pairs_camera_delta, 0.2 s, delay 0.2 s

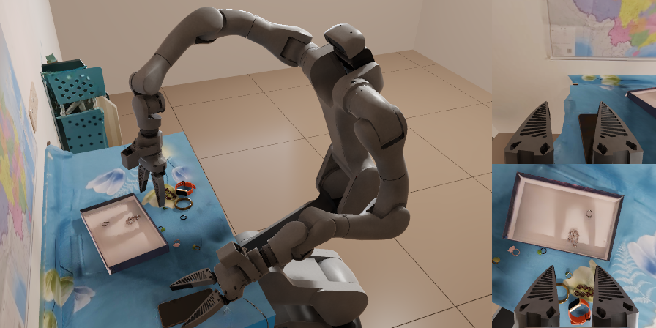R -315 107 1610, -7 85 53, -69 -42 59, 98. L -164 353 1192, -87 48 -4, -33 -53 78, 119. Base. Camera 1060, 0 -83 -56

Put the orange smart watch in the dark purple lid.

R: position x=+12 y=-9 z=+12 rotation rx=+0.7 ry=-1.8 rz=-1.6 grip=+2 | L: rotation rx=+0.0 ry=+0.0 rz=-0.1 | base forward=+0 left=+0 turn_left=+0.0
